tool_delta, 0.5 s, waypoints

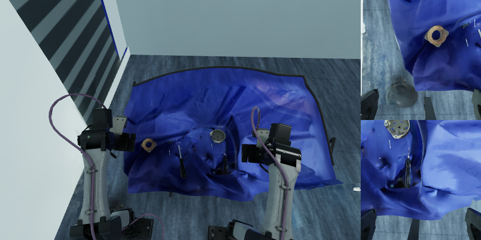R 314 720 333, 1 90 44, 100 1 -5, 85. L -224 710 378, 6 89 45, 99 -2 -10, 90. Camera 1011, 2 82 57, 100 -2 0

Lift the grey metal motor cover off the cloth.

R525476578508498481485
